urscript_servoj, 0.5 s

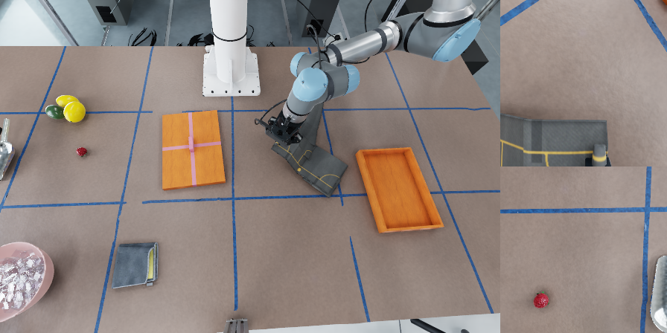R joints 83 -97 105 -92 141 9, 438 -711 219, -5 12 -99, -2 -99 -12, 88. L joints -34 -120 -100 -96 -119 -30, 405 170 89, -8 -10 -99, -60 -79 12, 12. Camera 848 4 825, -42 6 -91, 5 100 4
servoj([1.4508, -1.6887, 1.8336, -1.6027, 2.4546, 0.1601]) # right
rq_move(0) # right
servoj([-0.5906, -2.0868, -1.7426, -1.6689, -2.0723, -0.5221]) # left
rq_move(220) # left

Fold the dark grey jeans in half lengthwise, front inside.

servoj([-0.9159, -2.0068, -1.6649, -1.8298, -2.6346, -0.3564]) # left
rq_move(255) # left
